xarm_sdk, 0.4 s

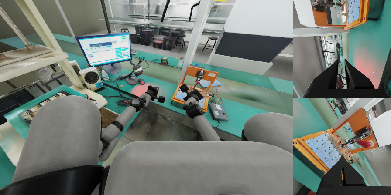R 552 -264 181, 88 -34 -32, 3 -65 76, 0. L 607 -20 169, 77 -59 -23, -16 16 -97, 17. Base. Camera 63 59 640, 70 1 -72, 1 -100 0
right.set_servo_cartesian([552.1, -264.1, 181.1, 113.1, -34.4, 55.4])
right.set_gripper_position(0)
left.set_servo_cartesian([606.8, -20.5, 169.0, -103.1, 1.5, -127.7])
left.set_gripper_position(158)
base.move(0.0, 0.0, 0.0)

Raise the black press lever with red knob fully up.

right.set_servo_cartesian([552.2, -264.1, 181.1, 113.1, -34.4, 55.4])
left.set_servo_cartesian([606.8, -20.4, 168.8, -103.1, 1.5, -127.7])
left.set_gripper_position(154)
base.move(-1.1, -1.0, -0.3)
